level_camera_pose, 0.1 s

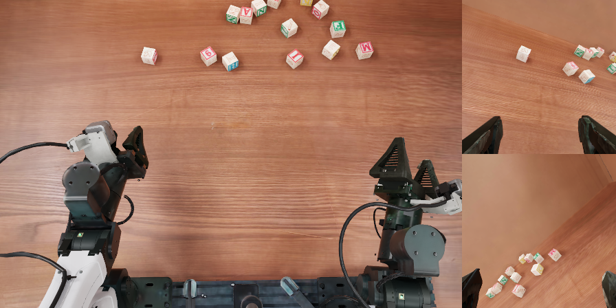R 317 667 210, 29 -1 96, 75 63 -22, 91. L -217 722 276, 11 34 94, 94 -33 1, 55. Camera 876, -1 95 31, 100 1 0
R579667303529499596575563478091 L446680319511534594594467501055

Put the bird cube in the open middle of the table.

L446680330514540591597475496054
